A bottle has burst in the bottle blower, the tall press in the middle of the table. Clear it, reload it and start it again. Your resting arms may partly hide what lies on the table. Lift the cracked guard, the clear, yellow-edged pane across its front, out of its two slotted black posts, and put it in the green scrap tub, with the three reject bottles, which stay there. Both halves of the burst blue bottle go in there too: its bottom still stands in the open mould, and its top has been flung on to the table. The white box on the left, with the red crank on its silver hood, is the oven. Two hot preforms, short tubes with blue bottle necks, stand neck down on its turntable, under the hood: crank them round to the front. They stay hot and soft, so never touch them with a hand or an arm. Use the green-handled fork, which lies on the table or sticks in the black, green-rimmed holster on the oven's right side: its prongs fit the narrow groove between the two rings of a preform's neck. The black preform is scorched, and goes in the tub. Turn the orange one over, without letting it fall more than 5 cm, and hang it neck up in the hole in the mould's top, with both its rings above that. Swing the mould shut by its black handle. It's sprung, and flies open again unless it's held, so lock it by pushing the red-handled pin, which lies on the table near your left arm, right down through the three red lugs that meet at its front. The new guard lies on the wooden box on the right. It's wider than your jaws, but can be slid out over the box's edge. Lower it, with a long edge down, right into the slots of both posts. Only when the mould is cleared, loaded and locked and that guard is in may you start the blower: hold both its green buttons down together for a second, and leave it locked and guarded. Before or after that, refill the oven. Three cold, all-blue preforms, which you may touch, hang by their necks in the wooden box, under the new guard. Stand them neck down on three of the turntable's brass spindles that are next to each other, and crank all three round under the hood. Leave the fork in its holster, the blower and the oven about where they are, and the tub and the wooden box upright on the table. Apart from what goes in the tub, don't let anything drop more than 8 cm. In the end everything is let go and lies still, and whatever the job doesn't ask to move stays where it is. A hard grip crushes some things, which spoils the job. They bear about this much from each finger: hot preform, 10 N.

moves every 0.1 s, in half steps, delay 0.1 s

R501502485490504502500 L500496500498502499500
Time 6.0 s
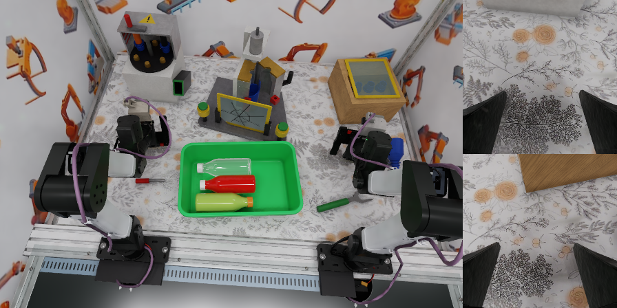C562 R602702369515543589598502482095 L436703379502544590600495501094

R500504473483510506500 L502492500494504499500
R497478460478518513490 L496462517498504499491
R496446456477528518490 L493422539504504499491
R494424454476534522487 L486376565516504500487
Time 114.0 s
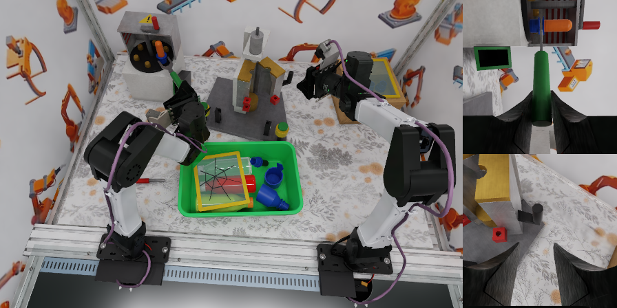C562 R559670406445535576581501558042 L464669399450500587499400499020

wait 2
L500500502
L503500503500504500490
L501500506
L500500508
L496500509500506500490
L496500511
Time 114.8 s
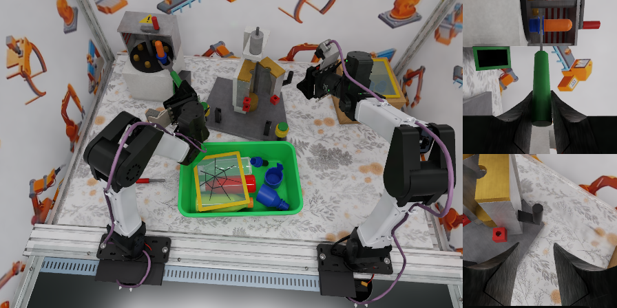C562 R559670406445535576581501558042 L464669400451500587499400499020

L494500512
L494500512
L494500508
L493500506500502500490
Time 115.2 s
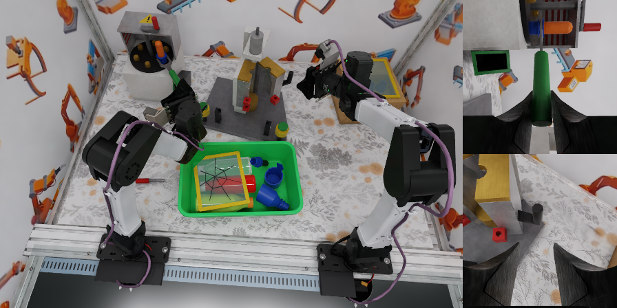C562 R559670406445535576581501558042 L462669401452500588499400499020

L497500505
hold
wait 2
L503502503500504500490
L506500507500506502490
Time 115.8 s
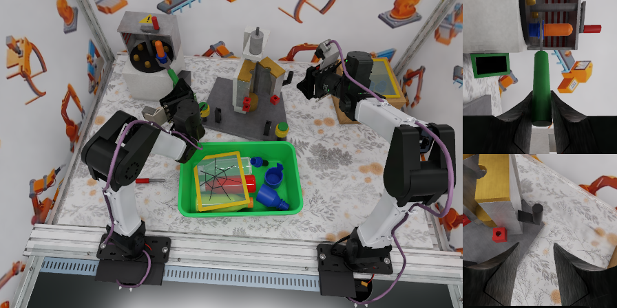C562 R559670406445535576581501558042 L462669402452500588499400499020

L502500510500508502490
L498500511500508502490
L495500513500508500490
L493500514500508500490
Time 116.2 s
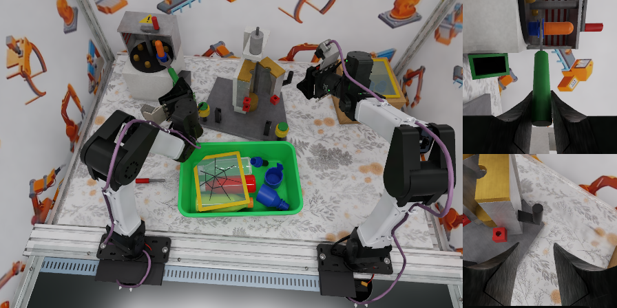C562 R559670406445535576581501558042 L461669403454500589499400499020

L495500513500508502490
L497500513500510502490
L494500512502508501490
L493500512502508501490
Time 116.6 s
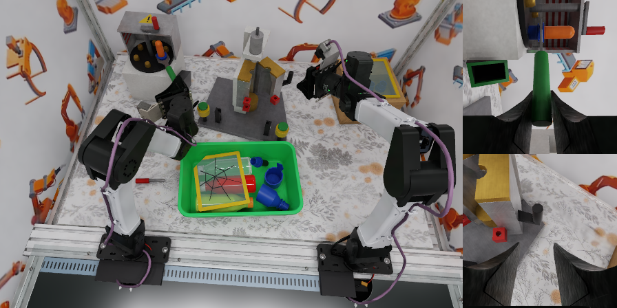C562 R559670406445535576581501558042 L459669405457500590499400499020

L494498508
L493494506502502500490
L496484499504500499490
L497474495508498498490
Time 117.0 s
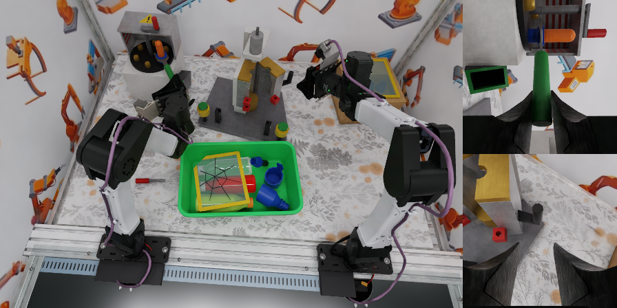C562 R559670406445535576581501558042 L457669406459500591499400499020

L498464490510498498490
L497458488511498495490
L497462488509500496490
L498470490508500498490
